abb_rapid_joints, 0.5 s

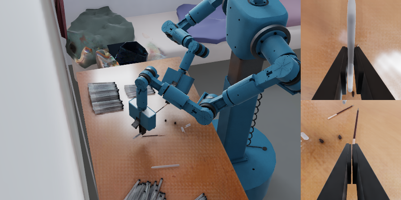R joints 140 -87 -4 110 8 -78 -114, 395 19 67, 54 46 -70, 66 -75 1, 1. L joints -131 -108 125 -68 -12 111 -70, 561 171 52, 0 1 -100, 47 -88 -1, 7. Camera 841 1482 1533, -17 -70 -69, -97 24 0
T_ROB_R: MoveAbsJ [139.8,-86.9,-4.5,110.1,8.4,-78.4,-113.9], vmax, fine, tool0;
T_ROB_R: g_MoveTo 1.3;
T_ROB_L: MoveAbsJ [-131.5,-107.7,125.2,-67.7,-11.7,110.7,-69.8], vmax, fine, tool0;
T_ROB_L: g_MoveTo 7.4;

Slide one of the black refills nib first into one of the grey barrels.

T_ROB_R: MoveAbsJ [141.8,-87.1,-3.2,106.3,12.3,-73.8,-117.0], vmax, fine, tool0;
T_ROB_R: g_MoveTo 0.0;
T_ROB_L: MoveAbsJ [-137.0,-109.1,127.9,-56.9,-16.2,104.7,-77.7], vmax, fine, tool0;
T_ROB_L: g_MoveTo 0.0;
